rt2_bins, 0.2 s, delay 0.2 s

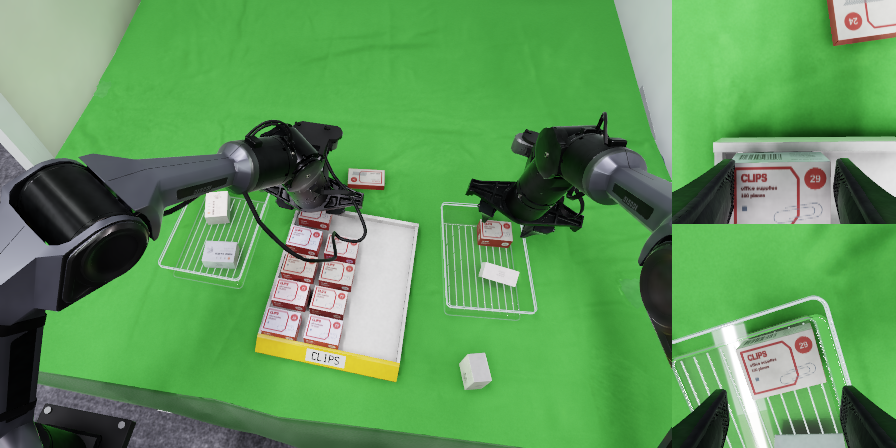R 429 -252 71, 18 2 -98, -22 -97 -6, 58. L 431 57 51, 34 -5 -94, -7 -100 3, 50. Camera 12 -38 689, 51 8 -85, 15 -99 0

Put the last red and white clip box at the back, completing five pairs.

0 128 128 128 130 128 127 110 128 128 128 127 128 129 144
